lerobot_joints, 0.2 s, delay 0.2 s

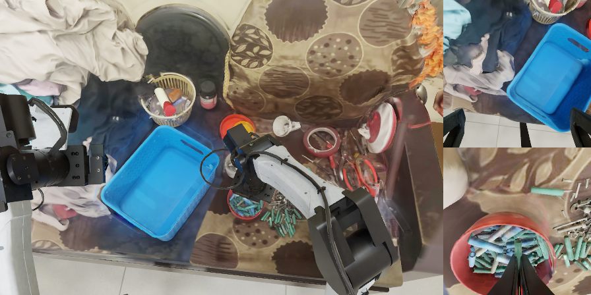R joints 29 108 75 -58 0 51, 295 -67 51, -1 -2 -100, -37 -93 2, 5. L joints 13 77 99 -84 6 11, 273 279 316, 48 1 -88, 2 -100 0, 98. Camera 27 3 858, 45 1 -89, 0 -100 -2
{"right_j1.pos": 29.4, "right_j2.pos": 108.4, "right_j3.pos": 75.5, "right_j4.pos": -58.2, "right_j5.pos": 0.5, "right_j6.pos": 51.3, "right_grip.pos": 5, "left_j1.pos": 13.5, "left_j2.pos": 76.6, "left_j3.pos": 98.7, "left_j4.pos": -84.2, "left_j5.pos": 6.1, "left_j6.pos": 10.8, "left_grip.pos": 100}

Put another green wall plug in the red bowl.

{"right_j1.pos": 29.3, "right_j2.pos": 107.9, "right_j3.pos": 75.3, "right_j4.pos": -58.2, "right_j5.pos": 0.0, "right_j6.pos": 51.2, "right_grip.pos": 0, "left_j1.pos": 13.5, "left_j2.pos": 76.6, "left_j3.pos": 98.7, "left_j4.pos": -84.2, "left_j5.pos": 6.1, "left_j6.pos": 10.8, "left_grip.pos": 100}
